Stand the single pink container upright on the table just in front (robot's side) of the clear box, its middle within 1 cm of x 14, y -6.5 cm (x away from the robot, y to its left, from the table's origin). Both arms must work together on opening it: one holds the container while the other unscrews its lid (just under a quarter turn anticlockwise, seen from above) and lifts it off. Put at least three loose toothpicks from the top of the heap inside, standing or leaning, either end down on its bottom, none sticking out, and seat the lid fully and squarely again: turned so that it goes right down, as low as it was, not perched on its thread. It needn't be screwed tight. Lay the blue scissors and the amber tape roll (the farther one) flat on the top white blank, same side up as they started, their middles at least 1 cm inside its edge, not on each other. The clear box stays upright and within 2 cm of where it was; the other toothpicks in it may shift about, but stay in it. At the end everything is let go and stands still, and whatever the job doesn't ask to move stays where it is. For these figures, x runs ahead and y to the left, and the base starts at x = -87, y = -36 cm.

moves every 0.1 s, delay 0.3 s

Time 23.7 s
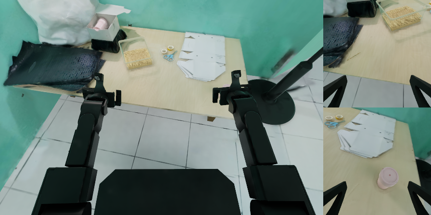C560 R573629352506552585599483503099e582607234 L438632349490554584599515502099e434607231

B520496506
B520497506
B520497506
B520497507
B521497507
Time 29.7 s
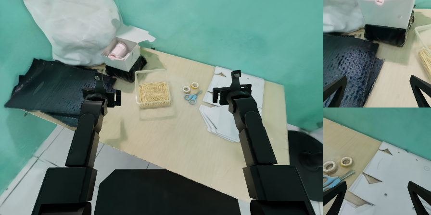C560 R569631348508552585599483500099e575609230 L435634348492554584599515500099e428609231

B520498506
B520498506
B521497506
B521497507
B521497507
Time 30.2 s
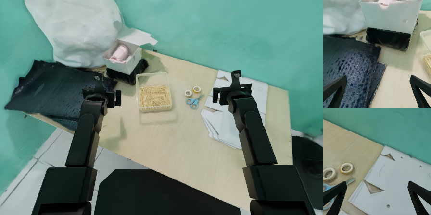C560 R573629352507552585599483502099e582607234 L439632349490554584599515502099e434607231

B521497506
B521498506
B520498506
B520498507
B520497507
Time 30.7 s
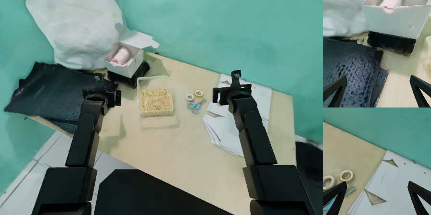C560 R575631352506552585599483504099e586608234 L441634348489554584599515503099e438609230

B520497507
B521497507
B521497506
B521497506
B521497506
